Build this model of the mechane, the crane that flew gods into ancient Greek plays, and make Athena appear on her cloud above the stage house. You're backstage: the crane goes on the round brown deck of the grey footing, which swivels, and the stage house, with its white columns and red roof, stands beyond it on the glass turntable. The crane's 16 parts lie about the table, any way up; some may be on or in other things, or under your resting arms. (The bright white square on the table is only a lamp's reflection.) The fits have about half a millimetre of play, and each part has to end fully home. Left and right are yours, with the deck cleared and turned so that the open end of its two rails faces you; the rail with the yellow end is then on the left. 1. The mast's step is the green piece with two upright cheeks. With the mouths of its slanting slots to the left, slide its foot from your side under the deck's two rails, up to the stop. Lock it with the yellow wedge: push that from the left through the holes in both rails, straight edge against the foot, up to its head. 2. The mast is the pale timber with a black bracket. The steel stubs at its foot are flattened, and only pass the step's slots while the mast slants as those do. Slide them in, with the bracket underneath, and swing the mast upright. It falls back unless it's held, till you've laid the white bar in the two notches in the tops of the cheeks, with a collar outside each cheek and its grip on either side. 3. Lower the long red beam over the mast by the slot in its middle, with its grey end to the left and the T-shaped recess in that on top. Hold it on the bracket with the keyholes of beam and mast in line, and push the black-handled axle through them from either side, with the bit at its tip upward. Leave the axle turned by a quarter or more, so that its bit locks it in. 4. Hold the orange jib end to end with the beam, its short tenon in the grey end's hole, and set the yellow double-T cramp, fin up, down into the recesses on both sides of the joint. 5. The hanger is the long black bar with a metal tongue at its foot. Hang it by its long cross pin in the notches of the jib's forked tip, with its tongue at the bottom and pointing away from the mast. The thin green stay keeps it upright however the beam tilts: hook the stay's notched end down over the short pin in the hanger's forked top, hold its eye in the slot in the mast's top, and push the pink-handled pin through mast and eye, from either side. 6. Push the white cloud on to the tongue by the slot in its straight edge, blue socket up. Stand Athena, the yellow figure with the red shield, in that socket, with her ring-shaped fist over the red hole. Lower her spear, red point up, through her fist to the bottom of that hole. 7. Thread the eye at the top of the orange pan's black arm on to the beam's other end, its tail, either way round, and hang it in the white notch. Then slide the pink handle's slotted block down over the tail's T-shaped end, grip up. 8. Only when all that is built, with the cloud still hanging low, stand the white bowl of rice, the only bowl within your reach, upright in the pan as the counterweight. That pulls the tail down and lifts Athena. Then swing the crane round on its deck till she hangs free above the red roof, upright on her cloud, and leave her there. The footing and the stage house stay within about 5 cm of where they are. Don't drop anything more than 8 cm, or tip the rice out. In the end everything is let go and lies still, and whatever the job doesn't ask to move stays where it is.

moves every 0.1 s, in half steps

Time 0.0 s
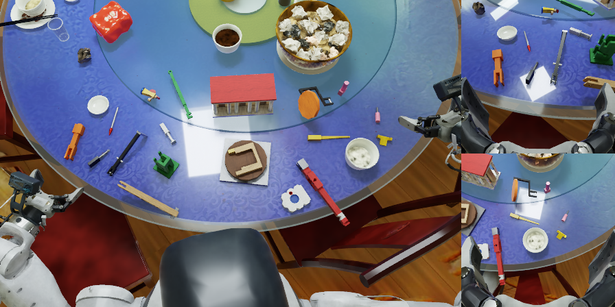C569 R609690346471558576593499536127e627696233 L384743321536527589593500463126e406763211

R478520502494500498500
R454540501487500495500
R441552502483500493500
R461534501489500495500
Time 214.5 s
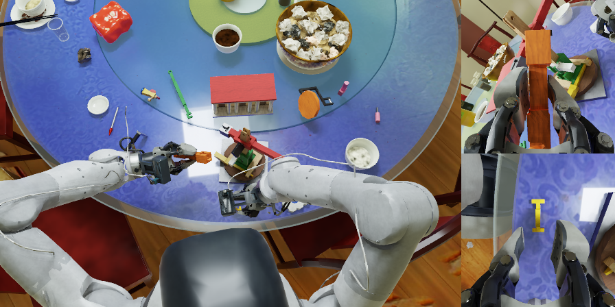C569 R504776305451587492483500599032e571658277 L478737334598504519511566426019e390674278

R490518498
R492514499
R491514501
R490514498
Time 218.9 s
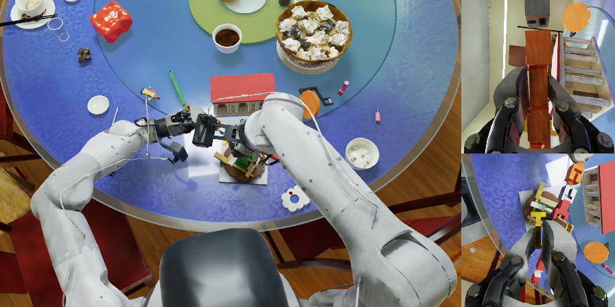C569 R500708333465590526522481596006e562641250 L483744367597489521513599492019e404702295

R501464556500522500496e490512539 Le492510494
R494484558494522504496
R495500569490530503496
R499508549493520501496
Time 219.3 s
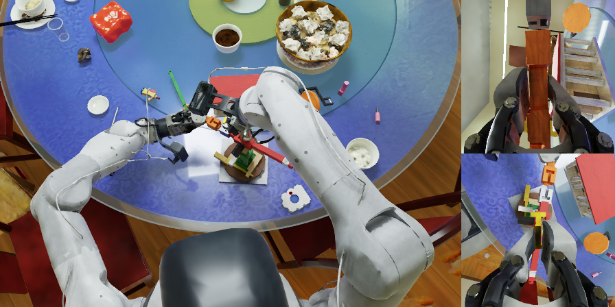C569 R499705345469591528539486591006e558644259 L483744367597488521514599492019e403703294

R498528536493514501496
R498548536490514504496
R500558537488514504496
R501538524493510501496
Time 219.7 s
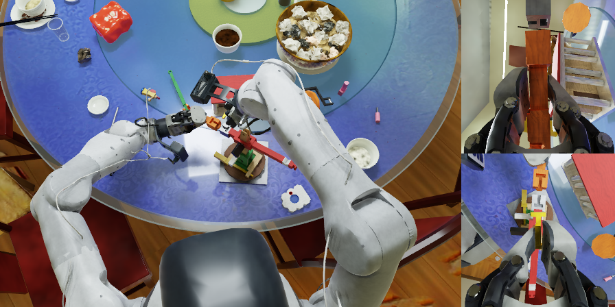C569 R499713352469592525548492588006e555648267 L483744367597488521514599492019e403703294

R501530518493506501496
R499528517495506502496
R501530518495508502496
R498524514496506500496 Le493508495
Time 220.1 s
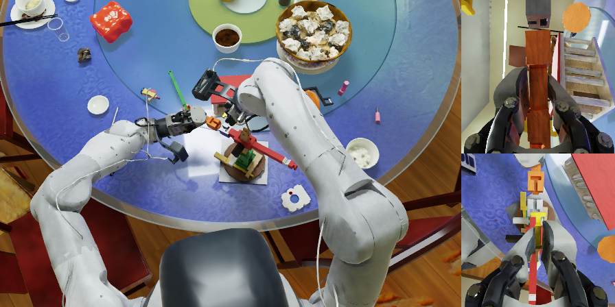C569 R499719355469592523551496586006e554651271 L483744367597489521513599492019e403703294

R501520513496504500496 Le492510494
R501516509497504501496
R501512507
R500512506497504501496
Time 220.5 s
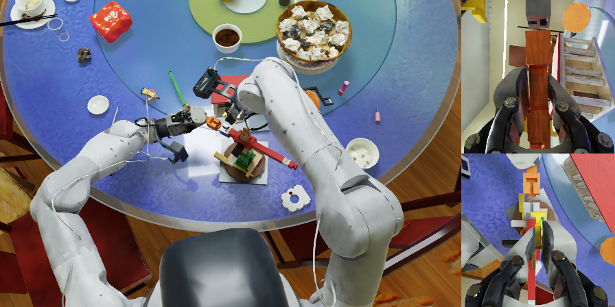C569 R499722357469593522553498584006e554653274 L483744367597488521514599492019e402704293

R501512507e505512515
R501512507497502501496
R500508506
R501504503
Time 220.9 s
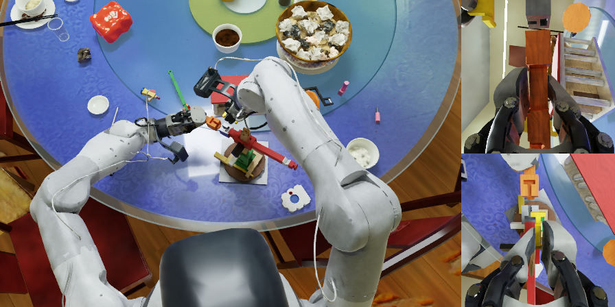C569 R499724358469593521554499584006e554655276 L483744367597488521514599492019e402704293

hold
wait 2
L503500497
L509500495499500497490
L510498491
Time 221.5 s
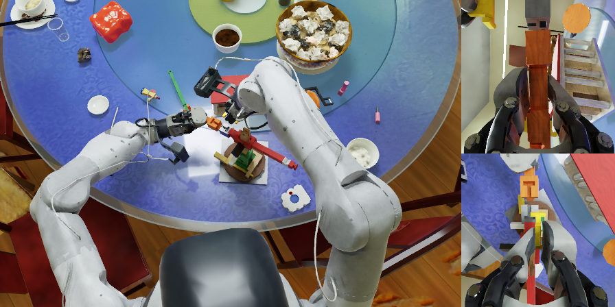C569 R499724358469593521554500584006e554655276 L484744367597488521514599492019e402704293

L509498493
L509498493
L509498495
L509500495
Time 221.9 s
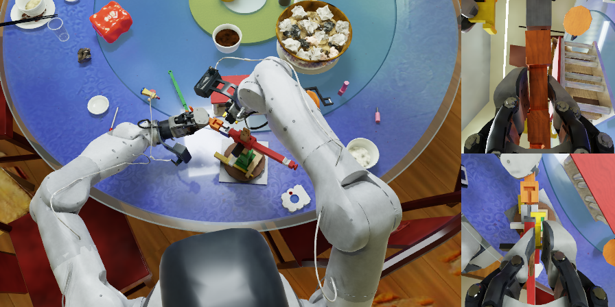C569 R499724358469593521555500584006e554655276 L485744366597487521515599492019e402704293

L507500494
L507500494e493506495
L504500495e493506495
hold
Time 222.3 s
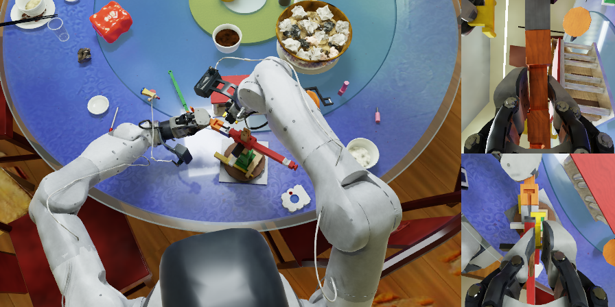C569 R499724358469593521555500584006e554655276 L486744365597487521515599492019e401704293

hold
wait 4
R488516502
R480530501500502500496
R477536497
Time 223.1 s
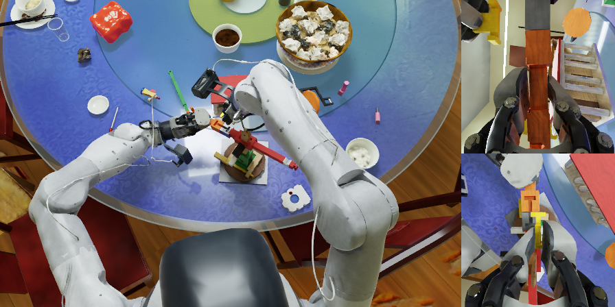C569 R496727358469592522555499583006e553655276 L486744365597487521515599492019e401704293

R482530497
R487520499
R490516498
R492516499
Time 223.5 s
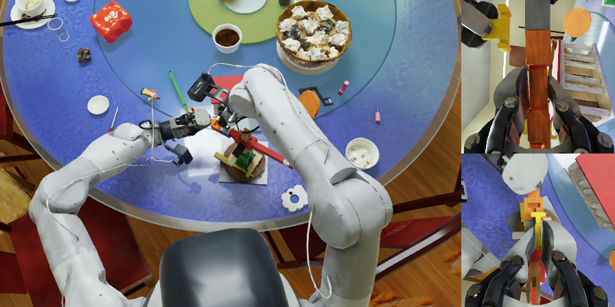C569 R494730358469593521555499583006e551656277 L486744365597487521515599492019e401704293

R492516499
R492516499
R490516498
R490516498
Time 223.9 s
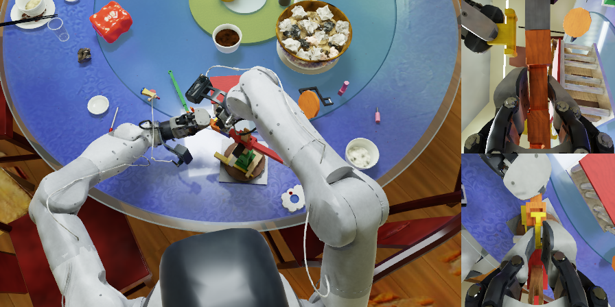C569 R492733358469593521555499583006e550657278 L486744365597487521515599492019e401704293

R494512498
R498508499
R498504499
R498504499
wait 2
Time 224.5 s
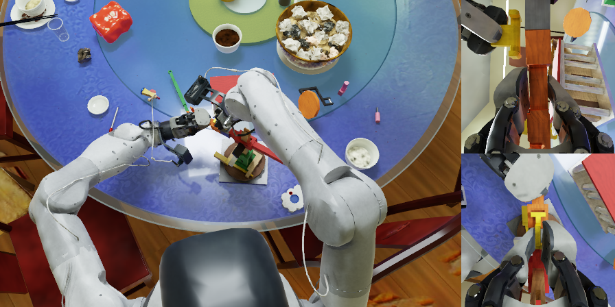C569 R492734358469593521555500583006e550658278 L486744365597487521515599492019e401704293

hold
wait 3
R500504500
R500506500501502498496
R502510496
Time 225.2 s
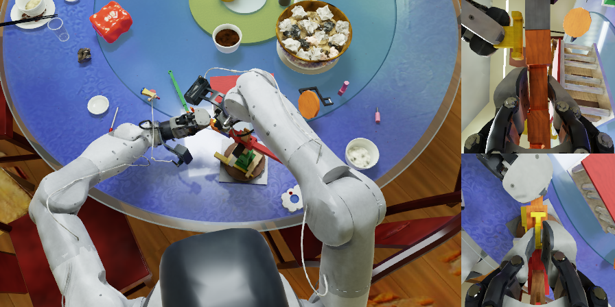C569 R491735358470593522556499583006e549658278 L486744365597487521515599492019e401704293

R500510496
R503510497
R503510499
R503512497
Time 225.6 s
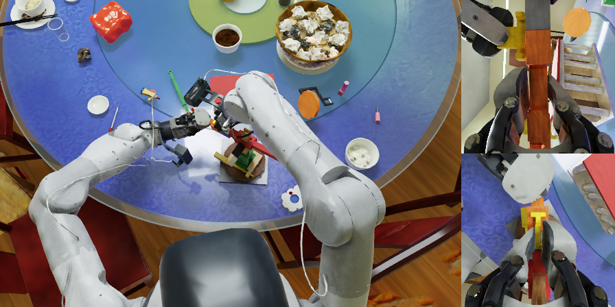C569 R491736358469593522556499583006e549658278 L486744365597487521515599492019e401704293

R506518496
R500500500500500500496
R500500500
hold
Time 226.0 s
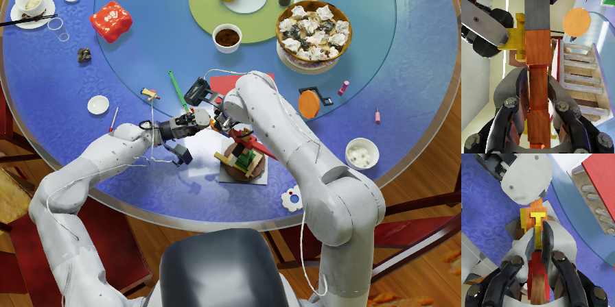C569 R491736358469592523556498583006e549658279 L486744365597487521515599492019e401704293

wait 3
R502500496
R503500493496498498496
R503500493
hold
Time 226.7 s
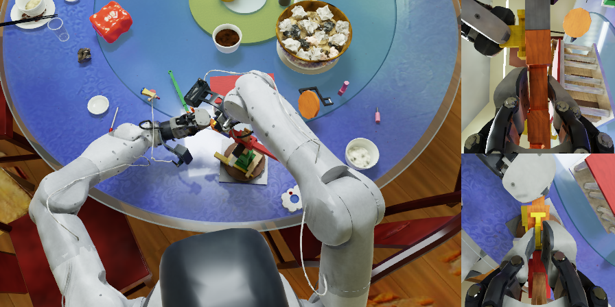C569 R492736358470593521555499583006e549658279 L486744365597487521515599492019e401704293

R499498502
R501498503
R502500501
R501500498
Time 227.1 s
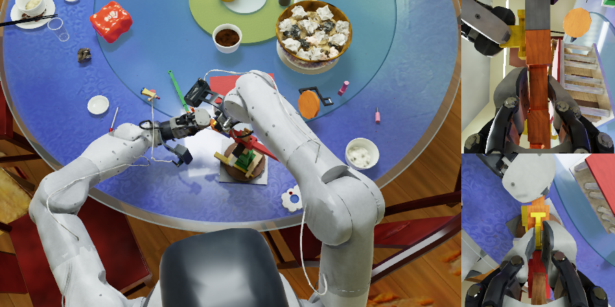C569 R492736358470593521555499583006e549658279 L486744365597487521515599492019e401704293

hold
R499500497
R496502498
hold
R497502501e510506506
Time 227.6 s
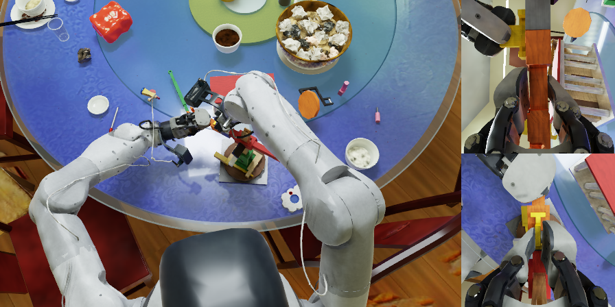C569 R492736358470593521555499583006e549658279 L486744365597487521515599492019e401704293

R498502504e510506508
R499502502
R502500501
R503504499
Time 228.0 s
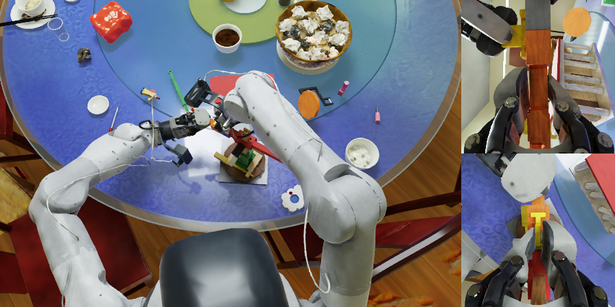C569 R492737358470593521555499583006e550659280 L486744365597487521515599492019e401704293

R501508498
R501510498
R501510498
R501506498
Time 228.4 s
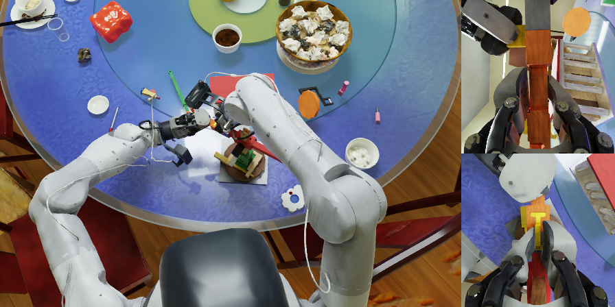C569 R492738358470593521555499583006e550659280 L486744365597487521515599492019e401704293

R501506498
R501504498
R501504498
R501504498
R501504498
R501504498
R501504498
R501504498500500500516
R501504498500500500516
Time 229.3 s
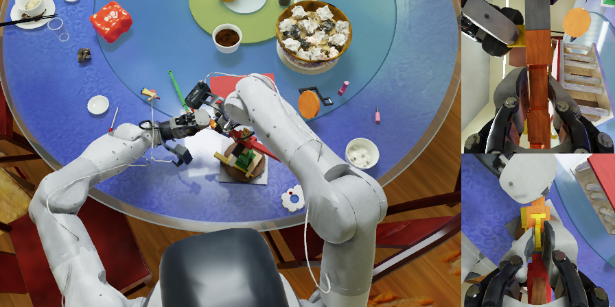C569 R491739357469593521555499583013e550659280 L486744365597487521515599492019e401704293

R503504499500500500512
R504502500 L497502503
R504502500 L497502503
R504502500 L497502503
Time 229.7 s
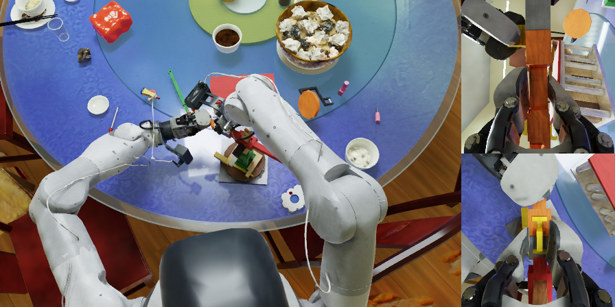C569 R491739357469593521555499583019e551658279 L486743365597487521515599492019e401704293

R504502500 L497502503
R504502500 L497502503
R504502500
R504502500
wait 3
R507482494
R513462490
R510448491
R508444490
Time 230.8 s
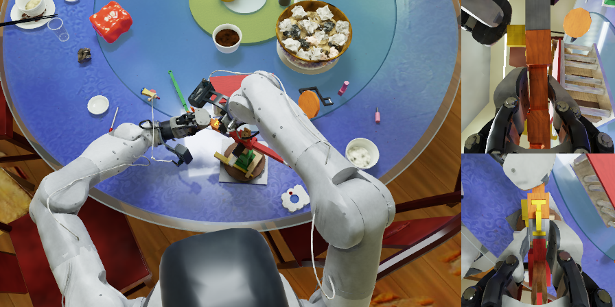C569 R495733355470593521556499583019e553656277 L486744365597487521515599492019e401703293

R502464494 L492500488500488500490
R496482500 L486500477500474500490
R494494500 L484500465498472499490
R493494501 L487498464498474499490e450484464
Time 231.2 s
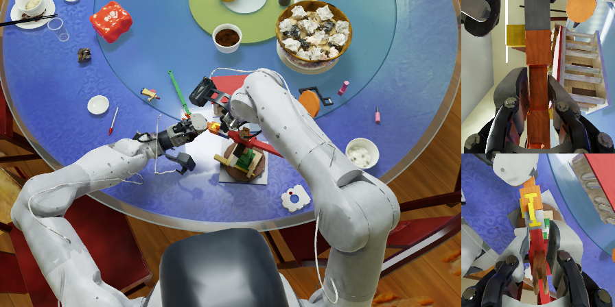C569 R496730355470593521556499583019e554655276 L483744362592487538516599495019e395698289

R493494501 L489498463498474499490e451494462
R493494501 L489498463497474497490
R493494501 L492498462499474497490
R493494501 L494498463500474500490
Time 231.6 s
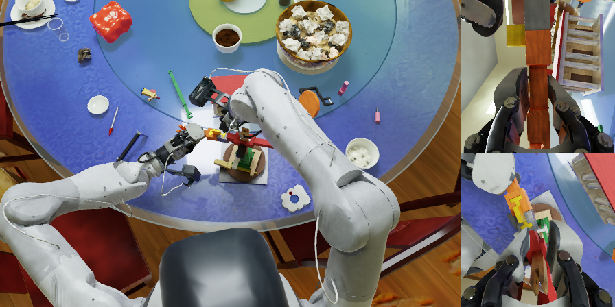C569 R495730355470593521556499583019e553655276 L480744356581487557517599499019e388696283

R496494500 L496498462498474499490e469514470
R497496501 L497498460498474499490e464532466
L497500460498472495490
L503498462499474497490
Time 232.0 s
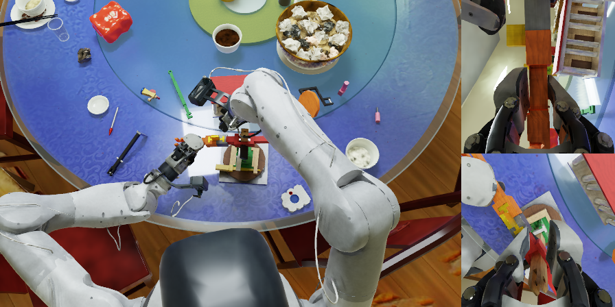C569 R495730355470593521555499583019e553655276 L479744349567487573516599502019e383699279

L504500474499486497490e487530484
L506498479499488497490e485538483
L502500479499484497490
L505498476499486497490
